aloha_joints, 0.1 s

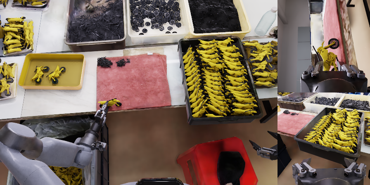R joints -132 50 108 122 50 -35 -55, 295 -447 207, 74 31 -59, 39 -92 0, 90. L joints 156 41 -56 -103 -21 25 -69, 533 203 37, 93 -34 -15, -14 5 -99, 38. Camera 21 28 1145, 46 1 -89, -2 -100 -2
[2.724, 0.721, -0.978, -1.804, -0.371, 0.431, -1.204, 0.43, -2.296, 0.876, 1.892, 2.129, 0.871, -0.606, -0.963, 1.00]

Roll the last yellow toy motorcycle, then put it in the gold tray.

[2.767, 0.778, -1.019, -1.813, -0.423, 0.487, -1.190, 0.00, -2.296, 0.876, 1.892, 2.129, 0.871, -0.606, -0.963, 1.00]
